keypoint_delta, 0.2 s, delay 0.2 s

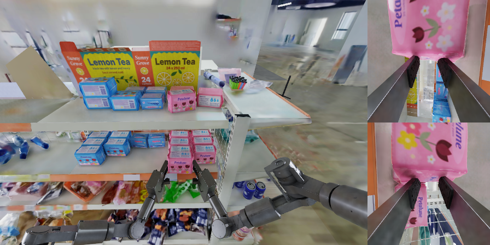R 55 646 563, -40 -14 90, 2 -99 -15, 31. L -96 646 561, 30 -14 94, 0 99 15, 31. Base. Head 0 33. Camera 732, 0 55 84, 100 0 0

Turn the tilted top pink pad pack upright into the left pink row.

R500535518500469499500480490 L501535517499469499500480490 B500500500
